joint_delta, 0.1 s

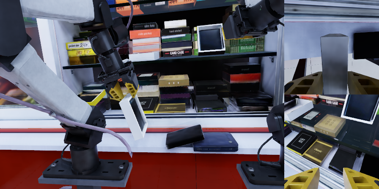R joints 7 28 51 -46 -19 -6, 194 -151 280, 82 44 -37, 46 -89 -3, 27. L joints -18 49 50 -73 12 -20, 146 148 133, 22 -28 -94, -2 -96 28, 27. Camera -409 8 257, 96 17 -21, 15 -99 -8

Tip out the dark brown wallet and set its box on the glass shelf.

R536547539471668563501 L422520465552414430499
